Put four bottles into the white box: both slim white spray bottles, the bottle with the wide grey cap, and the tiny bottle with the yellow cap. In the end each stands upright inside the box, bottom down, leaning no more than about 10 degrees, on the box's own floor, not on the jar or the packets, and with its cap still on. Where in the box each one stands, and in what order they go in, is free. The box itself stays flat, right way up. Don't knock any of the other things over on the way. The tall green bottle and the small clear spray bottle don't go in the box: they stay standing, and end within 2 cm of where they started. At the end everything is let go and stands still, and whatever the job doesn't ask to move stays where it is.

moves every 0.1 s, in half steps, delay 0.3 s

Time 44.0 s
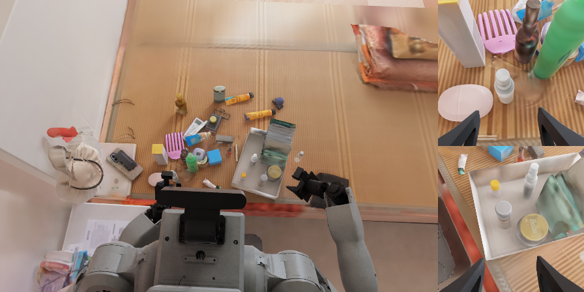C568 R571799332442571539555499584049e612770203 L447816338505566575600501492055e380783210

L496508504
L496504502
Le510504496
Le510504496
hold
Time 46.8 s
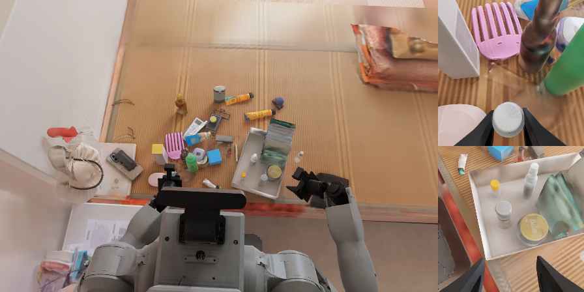C568 R571799332442571539555499584049e612770203 L448829349505567574600501493027e389790217

L538444492506506500490
L542468490504510498490
L530482497504510498490
L516488501504508502490
L512488501502506502490
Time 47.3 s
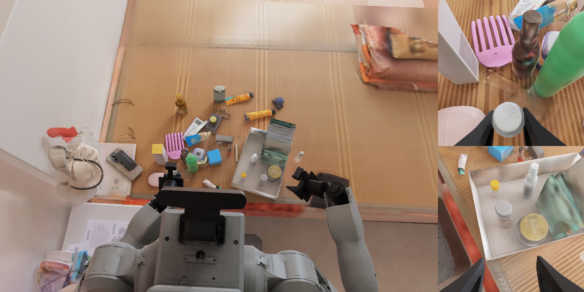C568 R571799332442571539555499584049e612770203 L454819347508567574599500489027e390791217

L512488503502504500490e481496519
L514490501502504500490e479496519
L512490501504506500490
L508488504504506500490
L504490504
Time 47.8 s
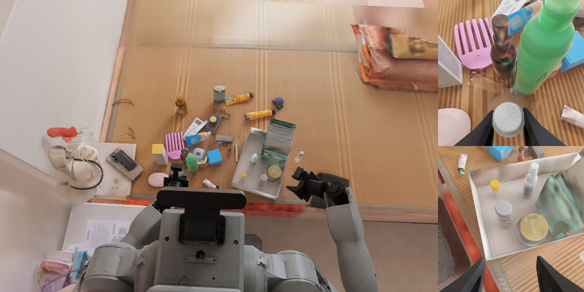C568 R571799332442571539555499584049e612770203 L459818346513567573599500483027e388790219

L502492504
L500494504
L500494504
L500494504
L500494504
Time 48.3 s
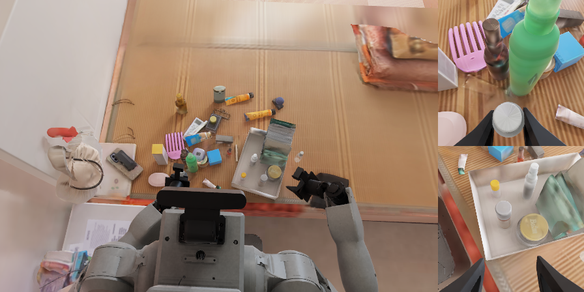C568 R571799332442571539555499584049e612770203 L460817346514566574598500482027e386790220

L500494504
L500494504
L498496504
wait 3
L526494497502510500490
L554486493504518500490
L570480497506524500490
L568476505506522500490e485504555
L564476507506522500490e483504563
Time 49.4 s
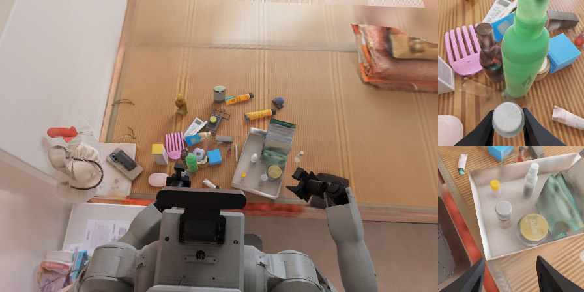C568 R571799332442571539555499584049e612770203 L465816346519565574597500475027e386790224

L563476513506520500490
L563480515506520500490
L569480515504518498490
L543486510502510500490
L545484512502508498490e507506554
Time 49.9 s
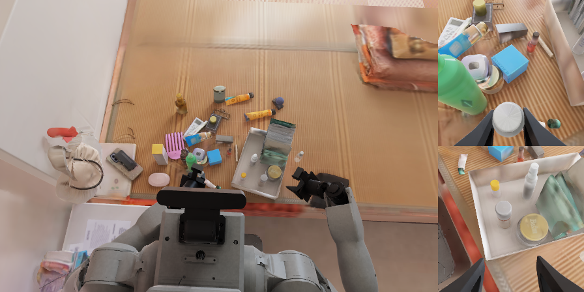C568 R571799332442571539555499584049e612770203 L483811346534561571590501456027e384792235

L559484511502512498490e509508566
L577480516502516498490
L539482522504506502490
L545484518502504500490e524508551
L565488509498508500490e531510563
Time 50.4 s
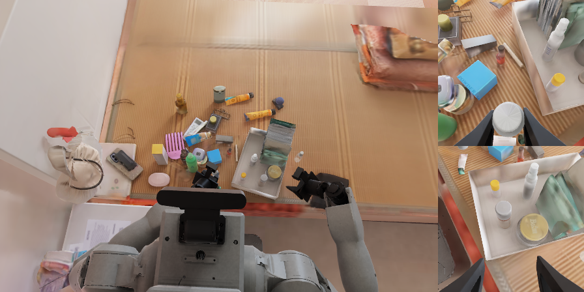C568 R571799332442571539555499584049e612770203 L498808347543561566584500445027e388795248

L577484518498512500490
L543478528
L547484520
L563494511498504500490e543506552
L575500514496506502490e549504566
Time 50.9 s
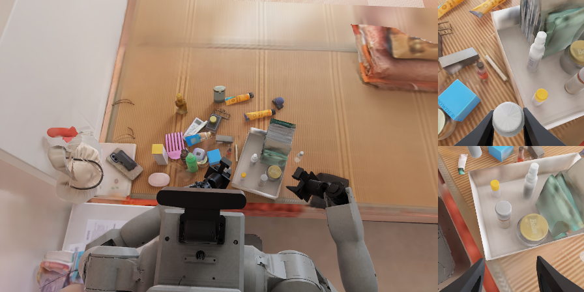C568 R571799332442571539555499584049e612770203 L511805351546562564580501441027e396797261

L551486520
L543490528502498500490
L559512517498500500490
L571528513494500502490e556502543
L561538509494500502490e540498540
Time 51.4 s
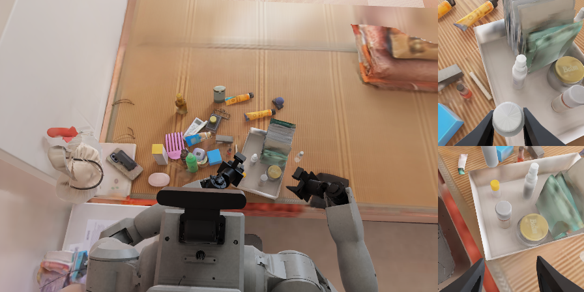C568 R571799332442571539555499584049e612770203 L523803354547562562579501439027e406799271

L541542516
L523550519500498502490
L514538505
L508532502
L506532500
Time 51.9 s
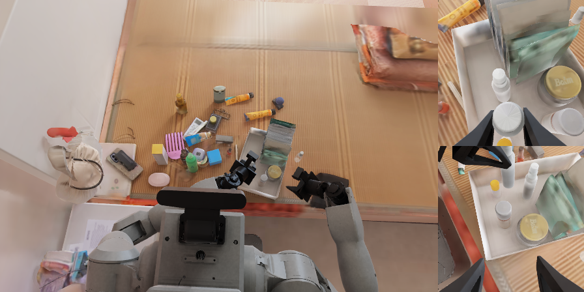C568 R571799332442571539555499584049e612770203 L536815357546566560579501439027e415800277

L502536502498498500490e493494512
L500532500e493494514
L500516504
L496510510
L498514506
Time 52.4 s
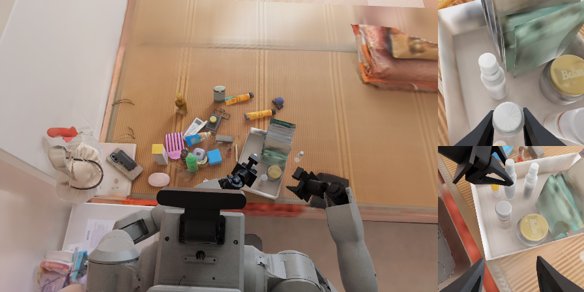C568 R571799332442571539555499584049e612770203 L538824354546568557578499438027e415800278

L498516502
L498516502
L500516500
L500514500e494496510
L500510500e494496510
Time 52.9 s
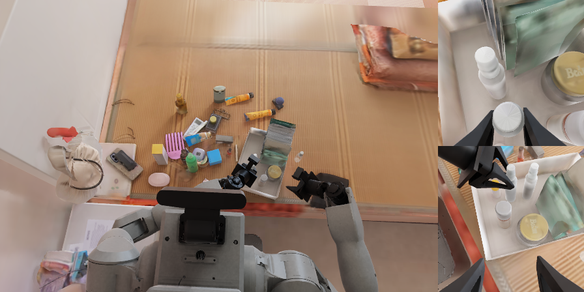C568 R571799332442571539555499584049e612770203 L537827356545567559579500439027e415799279

L498504504
L496500504
hold
L498502502
L498502502
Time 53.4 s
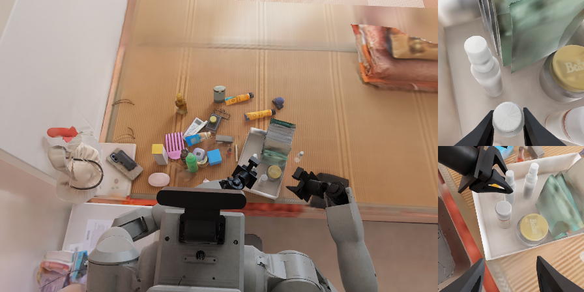C568 R571799332442571539555499584049e612770203 L538829355546567558579500438027e414799280

hold
hold
L498502502
hold
L500502502500500500520
L500502502500500500520
L500500502500500500518
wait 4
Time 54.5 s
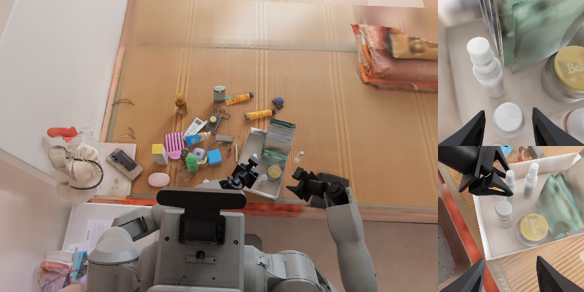C568 R571799332442571539555499584049e612770203 L538828356546567558579500438045e413799280

L491488488
L481474477
L476460469
L476462463
L478448465
L480434469
L485438477
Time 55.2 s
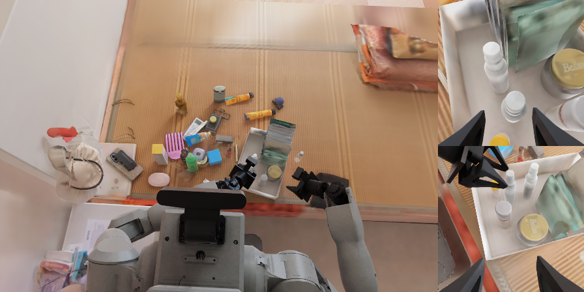C568 R571799332442571539555499584049e612770203 L534821352546566559579500439045e411799278

L493452478
L495480484
L500498490
L500504496
L500502496
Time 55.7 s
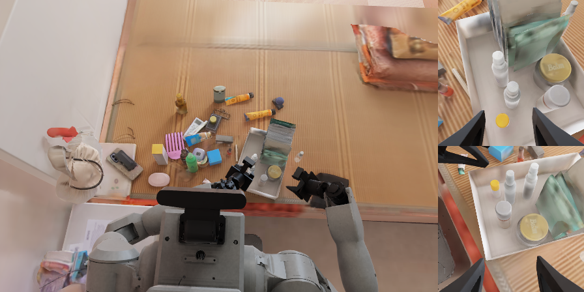C568 R571799332442571539555499584049e612770203 L530808347546566559579500439045e409799275

L500502496
hold
hold
hold
hold
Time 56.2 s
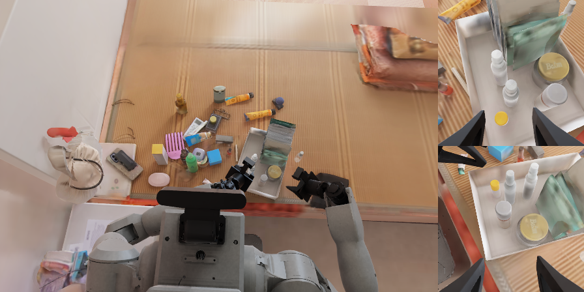C568 R571799332442571539555499584049e612770203 L530808347546566559579500439045e409799274

hold
hold
hold
hold
hold
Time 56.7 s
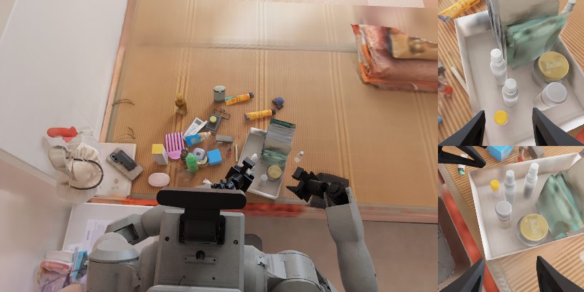C568 R571799332442571539555499584049e612770203 L530808347546567559579500439045e409799274

hold
hold
hold
hold
hold
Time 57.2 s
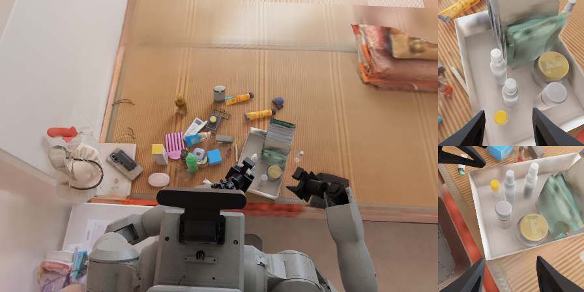C568 R571799332442571539555499584049e612770203 L530808347546567559579500439045e409799274

done
